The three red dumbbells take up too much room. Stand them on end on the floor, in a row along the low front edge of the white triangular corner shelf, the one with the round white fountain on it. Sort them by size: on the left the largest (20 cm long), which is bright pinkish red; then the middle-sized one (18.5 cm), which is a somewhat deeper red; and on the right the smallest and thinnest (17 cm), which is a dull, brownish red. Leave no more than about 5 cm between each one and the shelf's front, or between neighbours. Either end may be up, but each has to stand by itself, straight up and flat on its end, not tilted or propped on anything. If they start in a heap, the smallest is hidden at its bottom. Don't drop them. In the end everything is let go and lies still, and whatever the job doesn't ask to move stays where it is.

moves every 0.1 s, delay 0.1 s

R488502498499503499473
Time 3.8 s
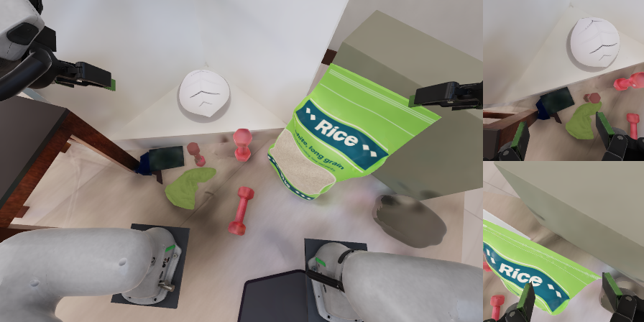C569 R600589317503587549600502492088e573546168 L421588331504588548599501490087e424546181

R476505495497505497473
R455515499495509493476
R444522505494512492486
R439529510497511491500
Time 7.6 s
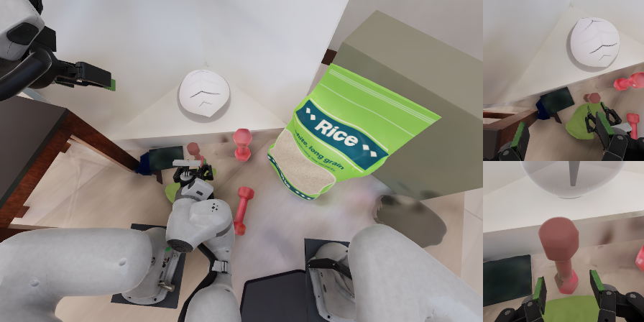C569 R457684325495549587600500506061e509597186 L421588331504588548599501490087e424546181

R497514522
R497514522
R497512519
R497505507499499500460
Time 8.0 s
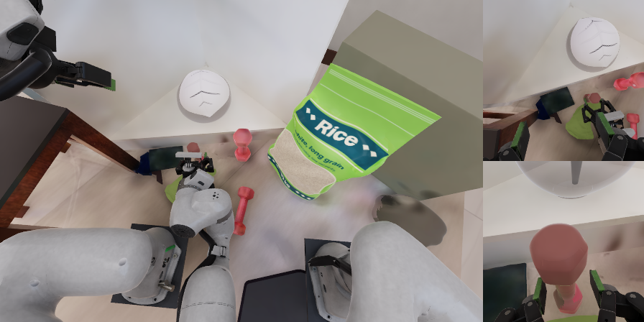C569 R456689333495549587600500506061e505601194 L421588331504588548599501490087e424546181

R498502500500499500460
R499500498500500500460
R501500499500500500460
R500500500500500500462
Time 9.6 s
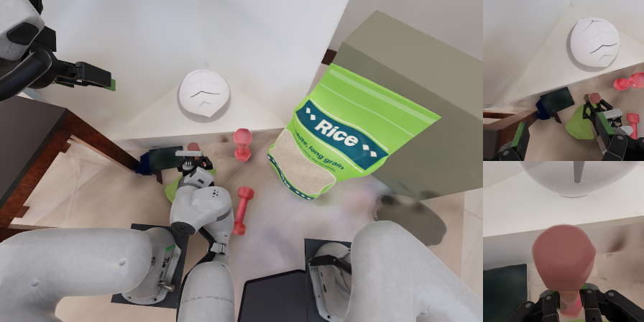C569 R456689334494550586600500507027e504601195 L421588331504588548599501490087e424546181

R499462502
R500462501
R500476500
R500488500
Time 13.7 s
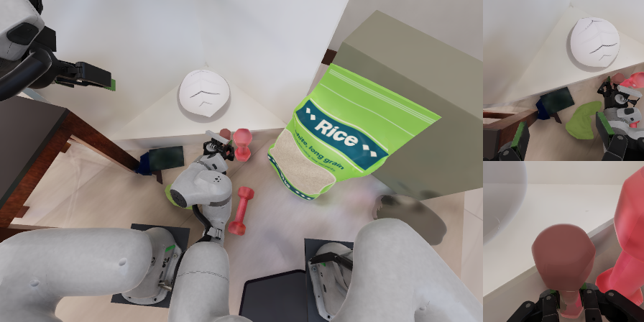C569 R487689348537549579591500458027e501600205 L421588331504588548599501490087e424546181

R501503500
R501503500
R500501500500500500522
R500500500500500500522
R497497495500500500522
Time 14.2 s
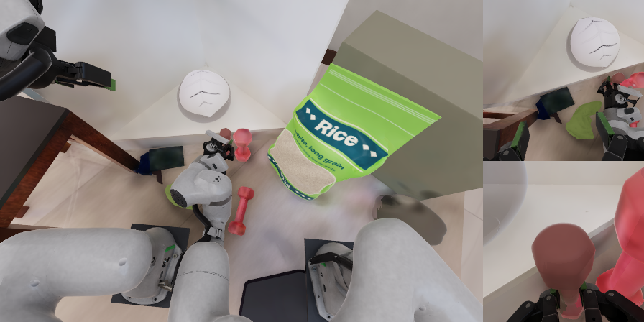C569 R487689349537549579591500458030e501600204 L421588331504588548599501490087e424546181

R494494489500500500515
R488484471499500500505
R485476458
R495473450495488486519
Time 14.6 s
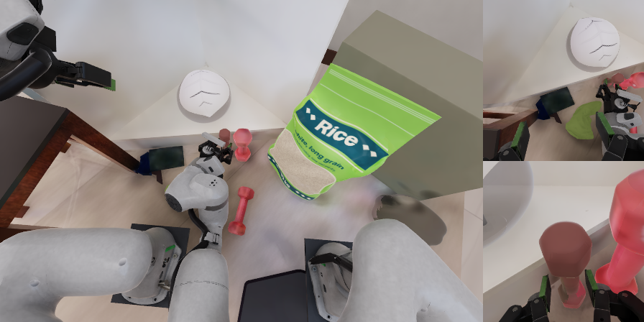C569 R483685343536549579591501458049e503597200 L421588331504588548599501490087e424546181

R507476452490477473519
R519482461487474471517
R520483467485475471507
R519486472483474471500
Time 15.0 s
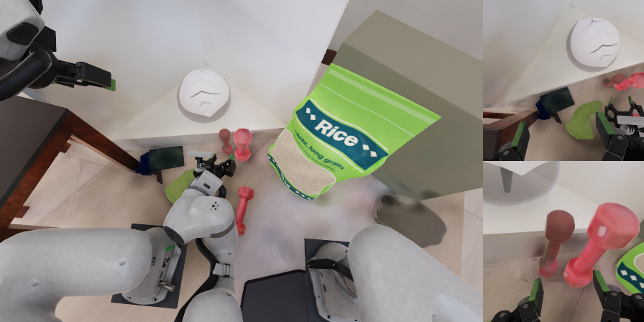C569 R485676325529548582592461490068e512582186 L421588331504588548599501490087e424546181

R519489473481473472500
R518491474479473475500
R517492476477474476500
R515495478476472478500
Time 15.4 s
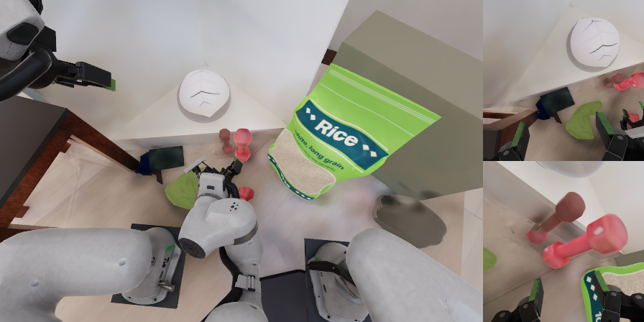C569 R493671314519561577563432538068e522560189 L421588331504588548599501490087e424546181

R513496479474471481500
R512498480474470484500
R511498482473470485500
R509500482475469489500
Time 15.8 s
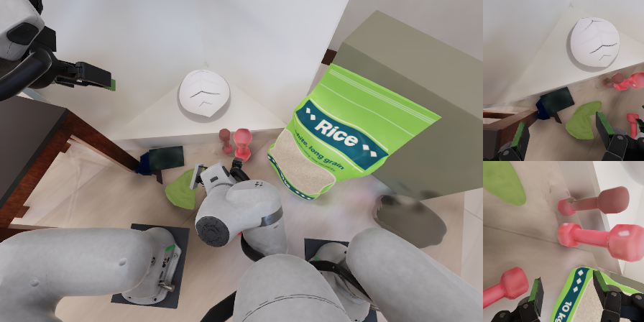C569 R498670306510582557517442580068e536534210 L421588331504588548599501490087e424546181

R508501483475470491500
R507502484478473494500
R504501487481476496500
R502502488483478498500
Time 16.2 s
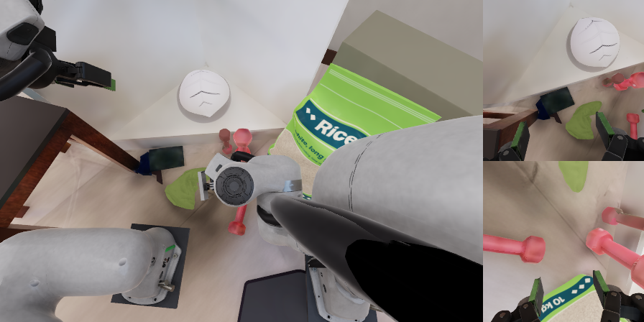C569 R501669301502596529474472593068e559521239 L421588331504588548599501490087e424546181

R502505486484479499500
R501506483480473501500
R502507482476468504500
R503511481472464507500e567526581
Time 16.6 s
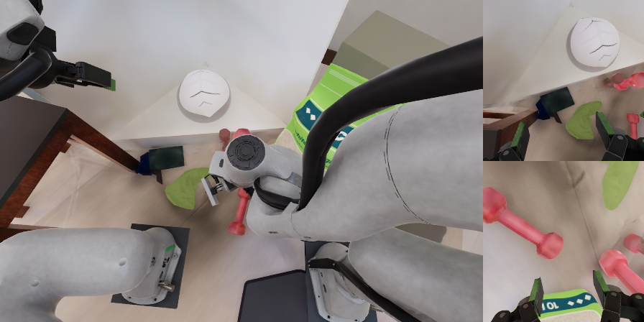C569 R502671297497600506443493582068e570523251 L421588331504588548599501490087e424546181

R502513484472465510500
R500517486476466512500
R496519484477466514500
R496519488483476512500
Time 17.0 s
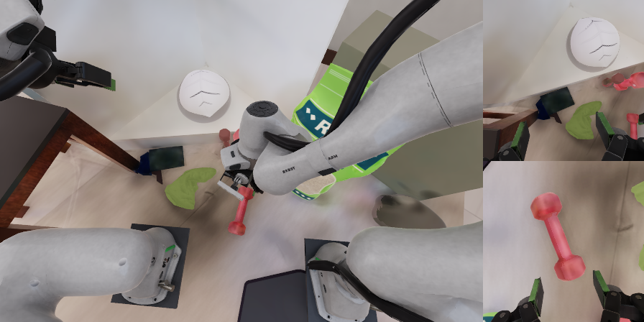C569 R504677291489593465409505542068e594538280 L421588331504588548599501490087e424546181

R496515492489486508500
R497506494497493504500
R496501494499497501500
R498499496
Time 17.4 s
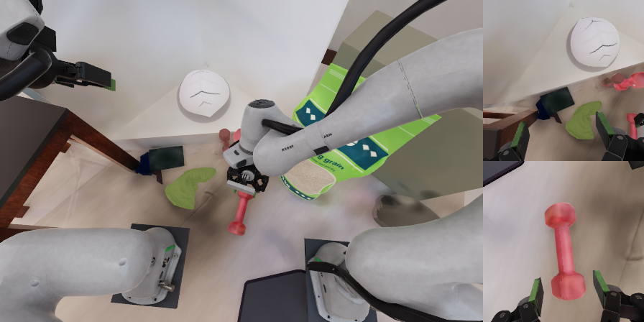C569 R504682289488587452403500525068e600551292 L421588331504588548599501490087e424546181

R499500496
R498500495
R498500495
R498499497
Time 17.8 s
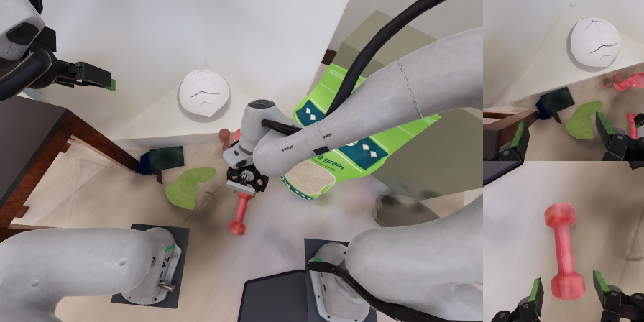C569 R503682288488587452403500525068e600551292 L421588331504588548599501490087e424546181

R499499499
R499500499
hold
R498512493
R498524487500501500500
R496533482
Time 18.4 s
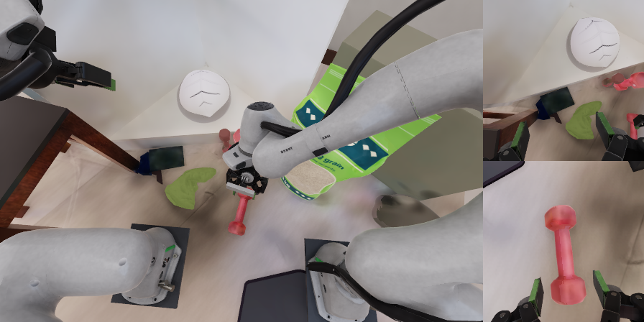C569 R503685286488586451403500524068e599553293 L421588331504588548599501490087e424546181

R495533483501502500500
R496526488
R496524488
R496524488
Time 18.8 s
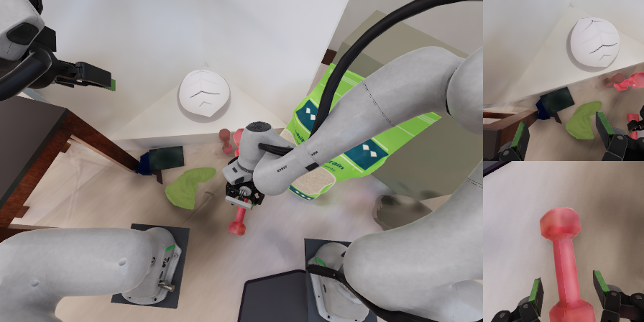C569 R501696279487586451404500526068e593558298 L421588331504588548599501490087e424546181

R496523490
R497519492
R499509498500500500460
R500503500500500500460
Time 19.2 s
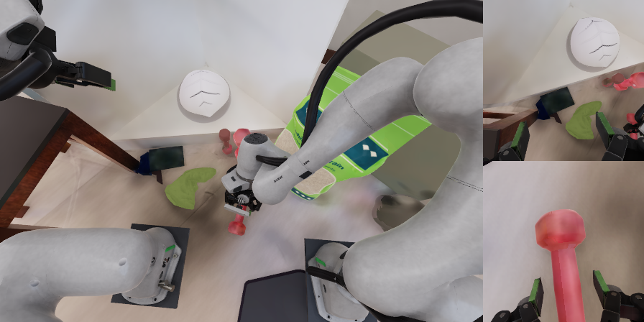C569 R500704275487586451404500526067e588563302 L421588331504588548599501490087e424546181

R500500502500500500460
R501500500500500499460
R501500500500500500460
R500500501501500500464
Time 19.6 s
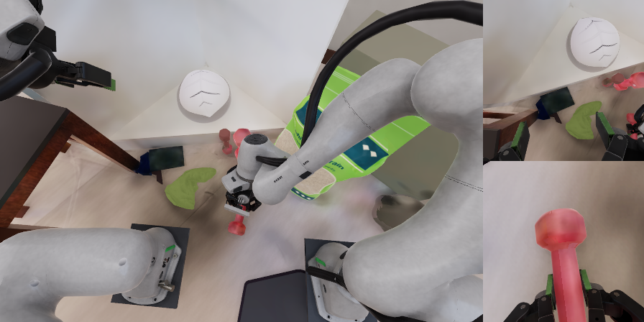C569 R500705275487586451404500527035e588563302 L421588331504588548599501490087e424546181

R499500501501500500466
R499500501501500500466
R499500501500500500466
hold
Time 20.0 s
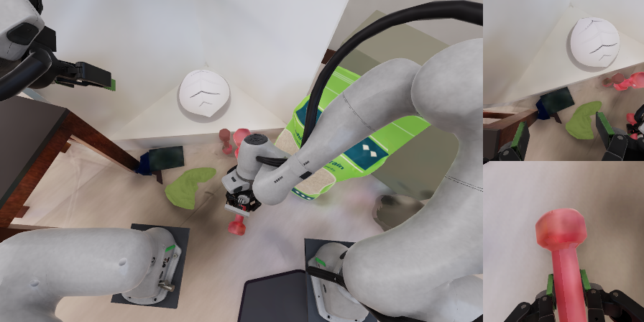C569 R500705275487586451404500526034e588563302 L421588331504588548599501490087e424546181

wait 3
R499496501
R499491501
R500481499
R502472496
R503467496
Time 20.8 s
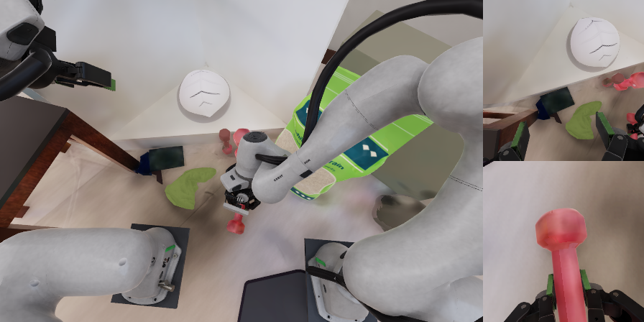C569 R499701276487587452404500526034e589561300 L421588331504588548599501490087e424546181

R503467497
R502479497
R502491497e502492494
R501499496e498497499
